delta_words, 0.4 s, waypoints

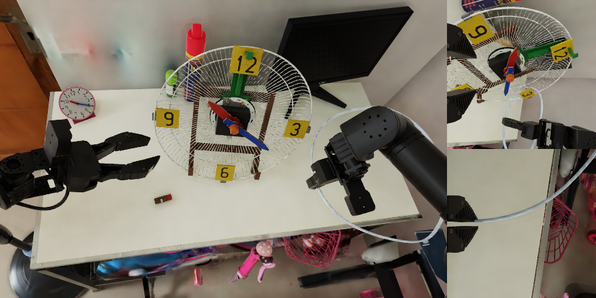R 387 796 332, 16 98 14, -94 20 -29, 6. L -74 614 311, 80 36 47, 51 0 -86, 45. Camera 893, 13 87 47, 99 -14 0

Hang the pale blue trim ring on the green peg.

R right 4 up 33 away 12 tipaway 6 cw 21 tipright 5 close 6 L right 0 open 1
